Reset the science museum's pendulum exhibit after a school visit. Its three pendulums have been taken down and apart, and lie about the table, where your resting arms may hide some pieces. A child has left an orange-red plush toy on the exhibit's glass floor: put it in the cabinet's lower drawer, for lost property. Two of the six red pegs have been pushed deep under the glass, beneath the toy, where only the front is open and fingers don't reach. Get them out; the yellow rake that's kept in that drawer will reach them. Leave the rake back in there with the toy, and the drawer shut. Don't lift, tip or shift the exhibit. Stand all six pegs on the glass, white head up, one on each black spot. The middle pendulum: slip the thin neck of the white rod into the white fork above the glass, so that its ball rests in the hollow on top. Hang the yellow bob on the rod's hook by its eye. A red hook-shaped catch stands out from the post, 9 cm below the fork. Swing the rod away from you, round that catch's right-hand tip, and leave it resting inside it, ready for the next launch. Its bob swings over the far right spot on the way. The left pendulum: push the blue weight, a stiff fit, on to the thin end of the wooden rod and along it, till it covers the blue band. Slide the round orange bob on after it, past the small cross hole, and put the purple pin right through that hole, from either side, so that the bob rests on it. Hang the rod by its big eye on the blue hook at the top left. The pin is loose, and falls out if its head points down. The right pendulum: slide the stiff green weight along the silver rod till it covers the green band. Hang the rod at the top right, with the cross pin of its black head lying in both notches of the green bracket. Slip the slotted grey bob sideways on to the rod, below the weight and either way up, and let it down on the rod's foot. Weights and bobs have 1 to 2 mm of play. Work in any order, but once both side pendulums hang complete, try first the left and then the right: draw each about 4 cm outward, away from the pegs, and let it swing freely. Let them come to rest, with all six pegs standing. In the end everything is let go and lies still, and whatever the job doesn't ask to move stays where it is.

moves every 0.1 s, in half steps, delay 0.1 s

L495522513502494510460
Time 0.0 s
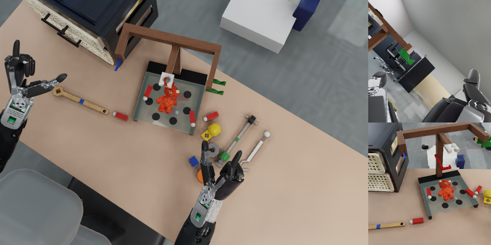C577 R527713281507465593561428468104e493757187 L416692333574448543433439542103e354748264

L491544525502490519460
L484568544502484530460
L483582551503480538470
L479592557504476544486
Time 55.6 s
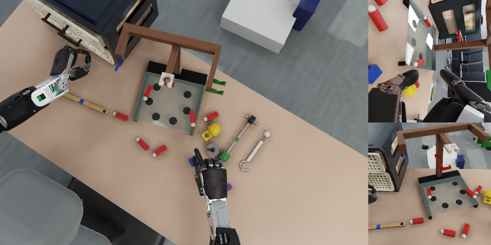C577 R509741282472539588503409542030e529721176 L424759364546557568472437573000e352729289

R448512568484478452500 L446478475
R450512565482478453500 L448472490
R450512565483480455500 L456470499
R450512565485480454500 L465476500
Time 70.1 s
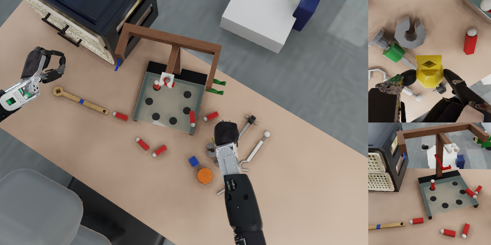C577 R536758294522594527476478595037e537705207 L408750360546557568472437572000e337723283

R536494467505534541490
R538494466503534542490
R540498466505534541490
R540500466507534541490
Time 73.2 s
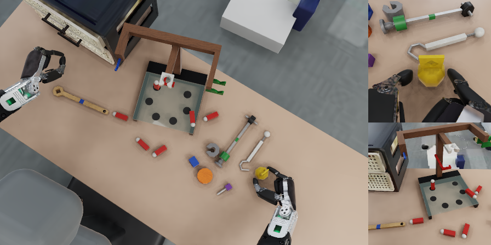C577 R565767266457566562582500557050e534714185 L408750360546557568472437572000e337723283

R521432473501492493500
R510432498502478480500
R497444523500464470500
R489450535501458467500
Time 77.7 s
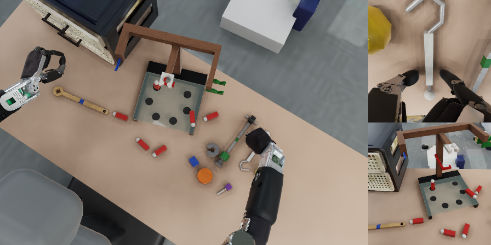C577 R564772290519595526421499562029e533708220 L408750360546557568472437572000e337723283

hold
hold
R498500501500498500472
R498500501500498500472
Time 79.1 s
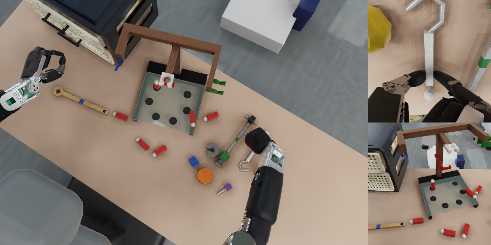C577 R564770290519595526420499561009e534707218 L408750360546557568472437572000e337723283

R501454487528514484496
R499460477534516479496
R496464476540516476496
R494466472540516476496
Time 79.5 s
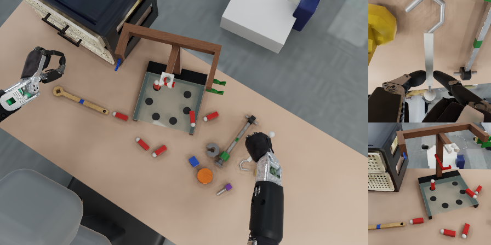C577 R564761288535583543427495568009e538702205 L408750360546557568472437572000e337723283

R497466473538516477496
R498468475538518477496
R498468475540518476496
R496470476540516476496
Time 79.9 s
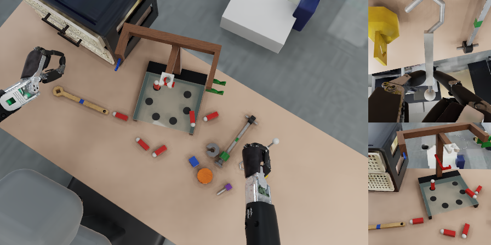C577 R564753284554559560434486574009e539697193 L408750360546557568472437572000e337723283

R497470477540518476496
R497470477540518476496
R496470476540518476496
R498472475538518477496
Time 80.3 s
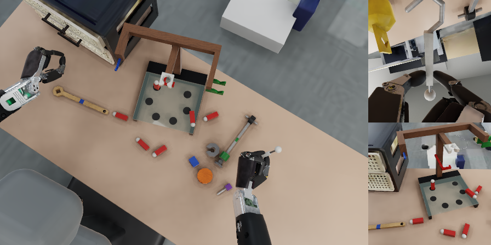C577 R563746279571527565440473576009e538695188 L408750360546557568472437572000e337723283

R499472477538518477496
R497470477540518476496
R495470478540516476496
R504480470536518482496
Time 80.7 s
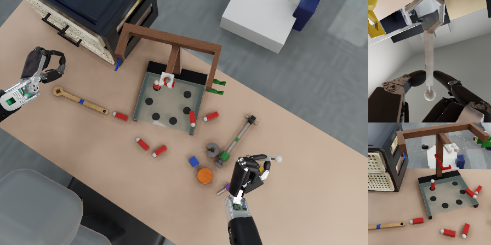C577 R562738276580493559443462573009e537702185 L408750360546557568472437572000e337723283

R509490466530518485496
R513502470520510491496e465574469
R519520472508506499496e470550476
R517518480
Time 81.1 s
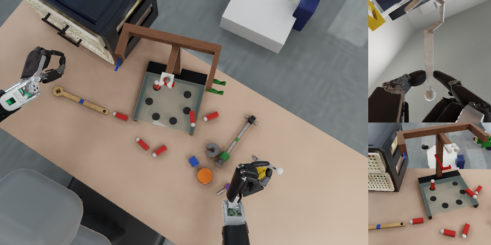C577 R564737270583474549445454569009e530719177 L408750360546557568472437572000e337723283

R510512487
R506506493e488518492
R503502497e489518494
R503502497
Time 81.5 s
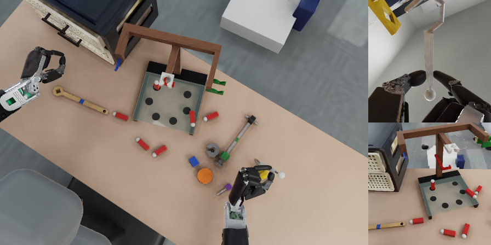C577 R565739268583474549445454570009e528723176 L408750360546557568472437572000e337723283

hold
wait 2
R508502488502502504496
R516504480503504507496
R518502477e482516479
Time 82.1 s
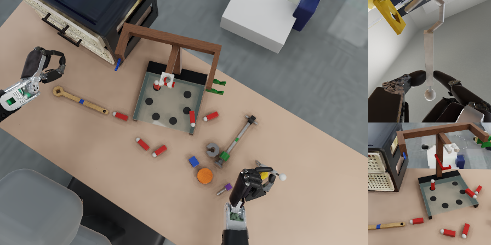C577 R566739266585476547447452570009e527724174 L408750360546557568472437572000e337723283

R519500474e476522475
R520502470
R519500472
R507494491491500493496e486512487
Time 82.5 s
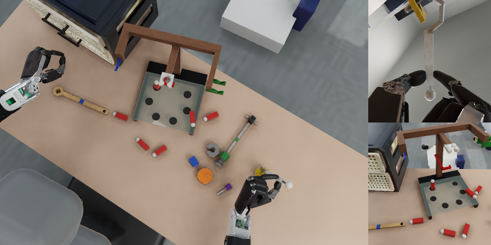C577 R570740261585476547448451570009e524726170 L408750360546557568472437572000e337723283

R498490505480500484496e486518493
R487486516476500480496
R482484523471500478496
R479474527470500476496
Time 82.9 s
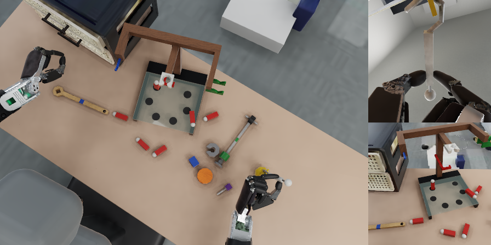C577 R569738262582474550443469577009e523726169 L408750360546557568472437572000e337723283

R480470528470500476496e515478504
R476460530470498476496e518470506
R473450529471496478496
R452454536482488484496
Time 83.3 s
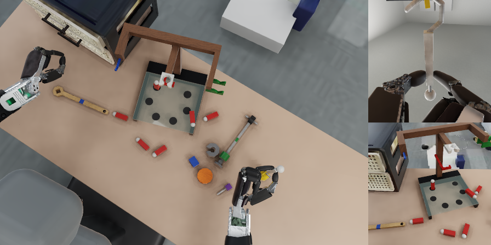C577 R565731268578473557440498580009e527721171 L408750360546557568472437572000e337723283

R434466544492480491496
R422478546497474497496
R416480547500472500496e514490522
R413484546502470504496e512494528
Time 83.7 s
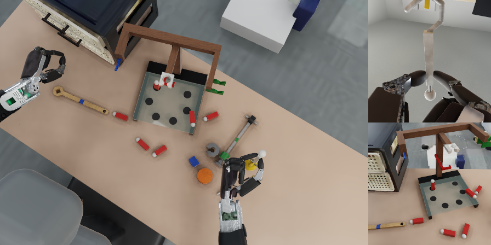C577 R551725277567473570429507570009e530717174 L408750360546557568472437572000e337723283

R413482546502470504496
R413484546503470503496
R413484546503470503496
R415484545502472504496
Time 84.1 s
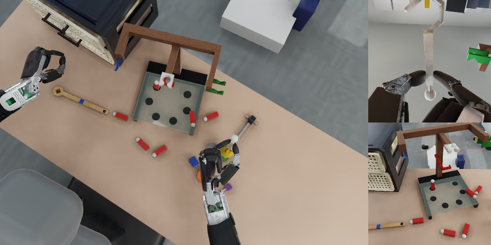C577 R533722287551473582416504553009e531719180 L408750360546557568472437572000e337723283

R413482546503470503496
R413484546503470503496e504512550
R415484545502470504496e504510555
R416484547502470504496
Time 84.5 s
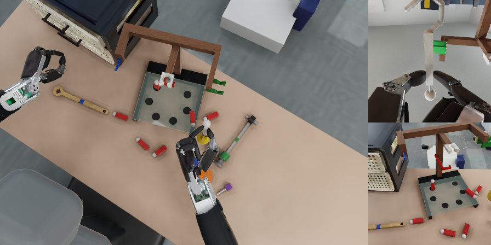C577 R515719296532473591406502534009e531723189 L408750360546557568472437572000e337723283

R416484547503472503496
R413484546503472503496
R413484546502472504496
R426494547502474504496
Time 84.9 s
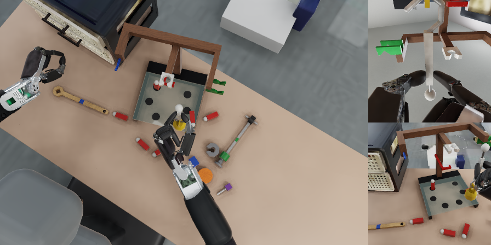C577 R497717306513473595401499513009e530728202 L408750360546557568472437572000e337723283

R440504548501478502496e486506563
R470516541501488502496e489500546
R494522533
R502524521
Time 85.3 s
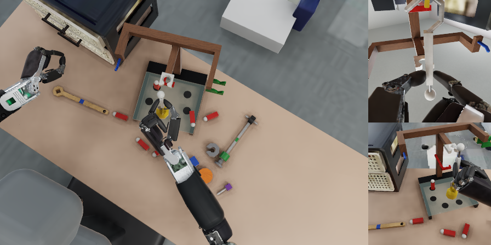C577 R487718315502472596400498501009e527730212 L408750360546557568472437572000e337723283

R501514513
R501506506
hold
hold
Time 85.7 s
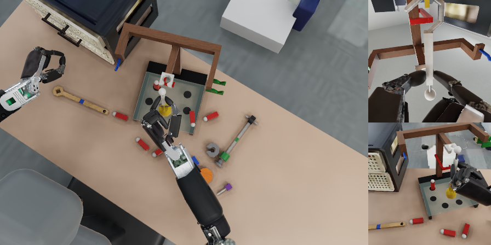C577 R488721317502472596400497501009e525731214 L408750360546557568472437572000e337723283

hold
R501498513
R506498524
R509498531
R510498533
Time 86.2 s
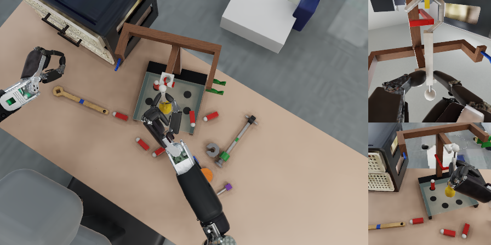C577 R488721320501472596400498501009e525731217 L408750360546557568472437572000e337723283

R510500533
R510502533
R506510519
R504518505499500498496e504492505
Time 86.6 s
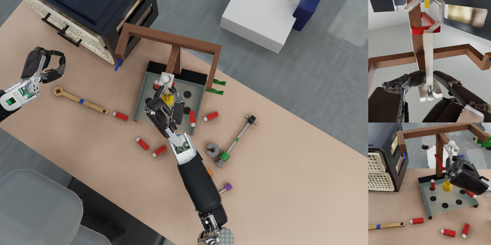C577 R490722327501472596400498501009e523730221 L408750360546557568472437572000e337723283

R508516499496500485496e515476500
R514504498494502472496
R516498502506500463496
R516496506518498460496
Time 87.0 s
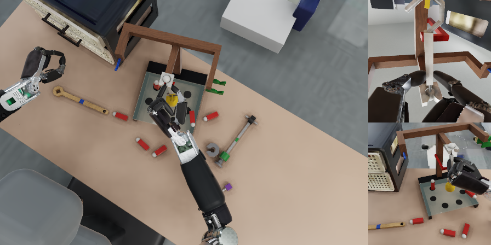C577 R492724327498473596401512501009e525727222 L408750360546557568472437572000e337723283

R512496512533496471496
R507494517545494483496e490486533
R497498519543494508496e479496542
R488500518536492524496
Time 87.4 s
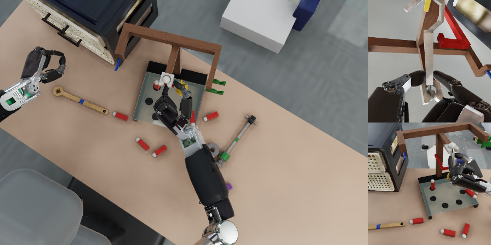C577 R494722329489449585404527504009e524725226 L408750360546557568472437572000e337723283

R483504512520492533496
R485504506507492536496
R491506499493496525496
R497510497485500511496
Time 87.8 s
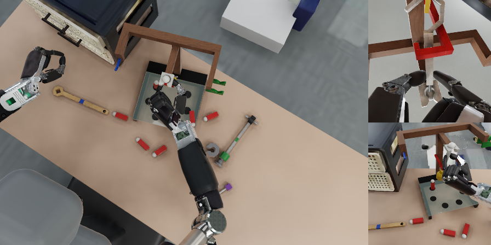C577 R491722331498437578400505501009e519729231 L408750360546557568472437572000e337723283

R500506496486500504496
R500506496490500502496
R499504498
hold
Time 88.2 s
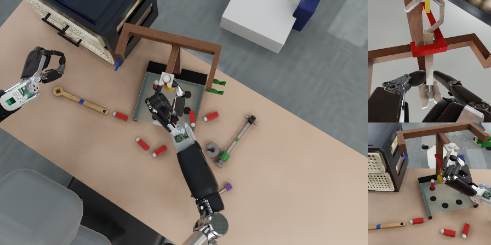C577 R491723331500443582400501501009e520729230 L408750360546557568472437572000e337723283

hold
hold
R500502500498500501529
R500502500500500500529
R499500498500500500517
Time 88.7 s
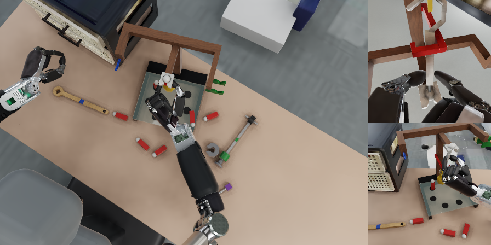C577 R491723331500444583400501501018e520729230 L408750360546557568472437572000e337723283

R502500499500500500505
hold
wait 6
R500508485
R499518472
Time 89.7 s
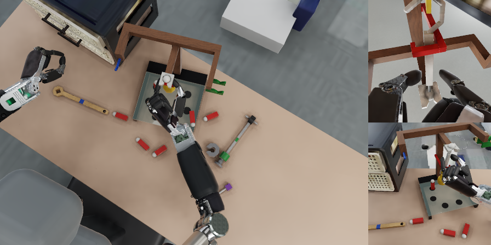C577 R491724330500444583400501501026e520729229 L408750360546557568472437572000e337723283

R505538456492504506500
R511550445485510511500
R520548461472516516500
R525540483463522525500
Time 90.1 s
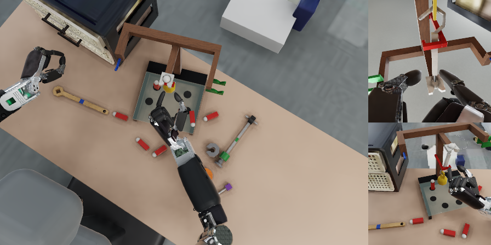C577 R493732322508452587400495507026e523731221 L408750360546557568472437572000e337723283

R528532490462524527500
R526530489462524527500
R528528490462524527500
R527528491461524525500
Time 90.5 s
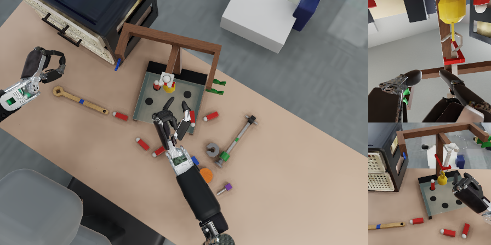C577 R499739319532483593406480528026e524732216 L408750360546557568472437572000e337723283

R527528493461524525500
R525526493462524527500
R525526493462524527500
R522526495462524527500
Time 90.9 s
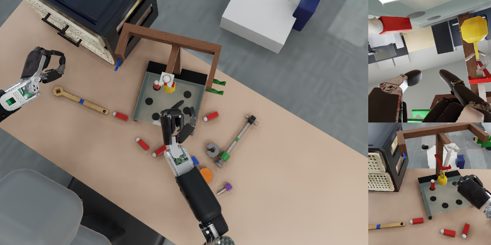C577 R506746318549519585418475552026e524732215 L408750360546557568472437572000e337723283

R524524494463524527500
R526526495463524525500
R526528495461524525500
R526526495462524527500
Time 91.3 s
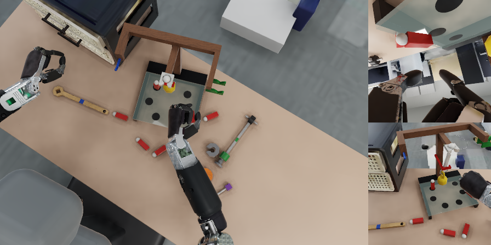C577 R512753316556552565435479573026e523733218 L408750360546557568472437572000e337723283

R528526494462524527500
R529528496463524525500
R523524499469520520500
R519520498475516517500
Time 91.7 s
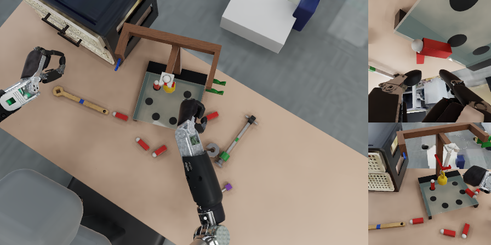C577 R518759314552577537452491587026e520733224 L408750360546557568472437572000e337723283

R514516498480512515500
R513514499483510512500
R506508499492506506500e505486511
Re508488503
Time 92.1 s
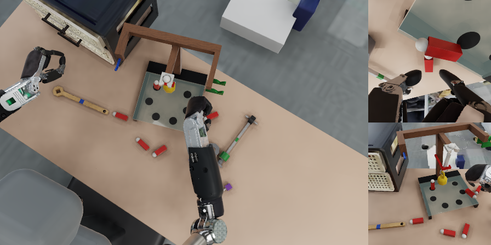C577 R521762314547586521461499592026e519732228 L408750360546557568472437572000e337723283

hold
hold
hold
R505516502
R511532504
